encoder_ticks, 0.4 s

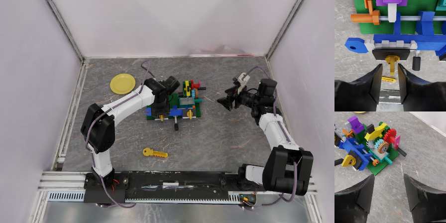R joints -8 73 44 -1 -54 -25, 345 -221 188, 61 73 -30, 77 -64 -1, 60. L joints -42 107 89 -61 -13 -45, 288 64 110, 28 3 -96, 7 -100 -1, 29. Camera -160 0 962, 48 4 -88, 2 -100 -3
1954,2879,2547,2035,1434,1763,60,1567,3269,3065,1357,1900,1536,29

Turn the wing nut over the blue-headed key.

1954,2879,2547,2035,1434,1763,59,1565,3269,3070,1353,1903,1539,25
